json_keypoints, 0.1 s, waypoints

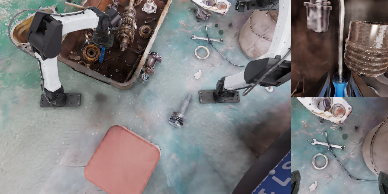R 279 -444 307, 46 1 -89, 1 -100 -1, 98. L 295 191 20, 7 17 -98, -16 -97 -18, 28. Camera -240 -30 894, 27 0 -96, -2 -100 -1
{"right": {"points": [223.7, -444.8, 413.8, 278.6, -384.7, 307.6, 279.4, -502.9, 307.0]}, "left": {"points": [286.6, 170.3, 137.7, 291.3, 167.6, 15.4, 298.9, 214.3, 24.1]}}

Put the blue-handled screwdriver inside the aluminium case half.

{"right": {"points": [223.7, -444.8, 413.8, 278.6, -384.7, 307.7, 279.4, -502.9, 307.0]}, "left": {"points": [285.9, 169.7, 136.3, 293.2, 179.2, 16.4, 296.8, 201.5, 20.6]}}
